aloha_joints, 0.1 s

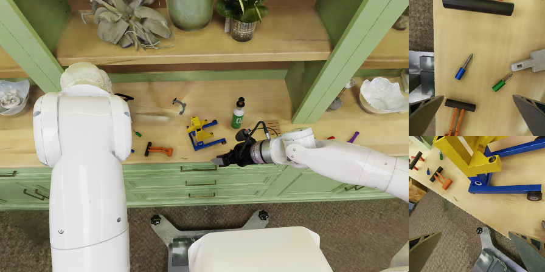R joints -11 -29 -14 -110 113 27 -5, 413 -25 63, 25 66 -71, 49 -72 -49, 87. L joints -28 -89 115 -66 75 23 51, 521 319 84, 6 -5 -100, 99 8 6, 86. Camera 85 53 809, 50 -2 -87, -5 -100 0
[-0.485, -1.550, 2.013, -1.161, 1.308, 0.400, 0.894, 1.00, -0.199, -0.509, -0.252, -1.926, 1.970, 0.478, -0.080, 1.00]

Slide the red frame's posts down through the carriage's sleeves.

[-0.457, -1.586, 2.063, -1.142, 1.362, 0.363, 0.878, 1.00, -0.199, -0.509, -0.252, -1.926, 1.970, 0.478, -0.080, 1.00]
